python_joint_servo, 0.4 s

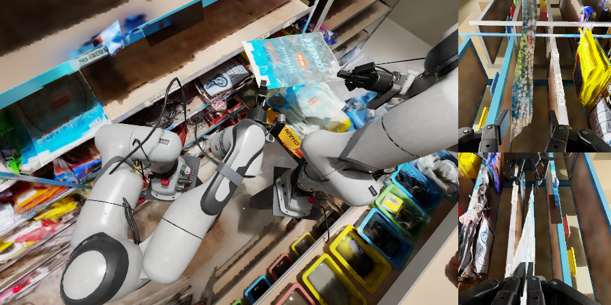R joints -49 13 1 -128 57 66 123, 393 -374 638, 12 99 1, 3 -1 100, 6. L joints -1 -79 -86 -163 41 164 -36, 291 -69 629, 100 -10 0, 0 0 -100, 52. Camera -167 12 1167, 32 2 -95, 12 -99 2
right.servo_j([-0.850, 0.228, 0.026, -2.226, 1.000, 1.147, 2.153])
right.gripper.move(0.006)
left.servo_j([-0.019, -1.387, -1.502, -2.838, 0.715, 2.863, -0.627])
left.gripper.move(0.052)

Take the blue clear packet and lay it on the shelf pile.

right.servo_j([-0.853, 0.196, 0.022, -2.267, 0.995, 1.159, 2.115])
right.gripper.move(0.000)
left.servo_j([-0.017, -1.367, -1.496, -2.829, 0.722, 2.839, -0.621])
left.gripper.move(0.000)
